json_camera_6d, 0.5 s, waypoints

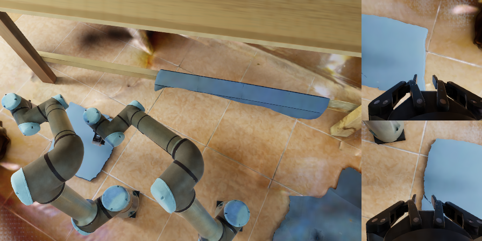R -374 91 1430, 1 36 93, -96 -25 11, 49. L -718 1 1446, 4 27 96, -97 -21 10, 48. Camera 1471, 0 -39 -92
{"right": {"position": [-0.374, 0.091, 1.430], "rotation": [-0.273, 0.899, -0.341, -0.962, -0.251, 0.109], "gripper": 0.049}, "left": {"position": [-0.718, 0.001, 1.446], "rotation": [-0.234, 0.938, -0.256, -0.971, -0.215, 0.101], "gripper": 0.048}}

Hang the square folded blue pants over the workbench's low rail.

{"right": {"position": [-0.382, 0.125, 1.509], "rotation": [-0.273, 0.882, -0.383, -0.962, -0.249, 0.112], "gripper": 0.048}, "left": {"position": [-0.722, 0.048, 1.543], "rotation": [-0.223, 0.895, -0.387, -0.975, -0.204, 0.092], "gripper": 0.048}}
